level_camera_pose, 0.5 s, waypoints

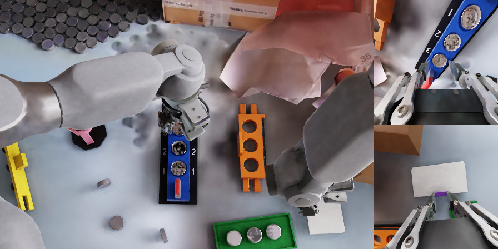R 293 968 156, 32 95 1, 6 -1 -100, 30. L -20 947 340, -1 100 0, -85 -1 -52, 49. Camera 1002, 0 94 34, 100 0 0
R573742289532595501506499400030 L495737335499600500415499448049

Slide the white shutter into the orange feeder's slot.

R573736289531595502506500400000 L495737335500600500415500447050
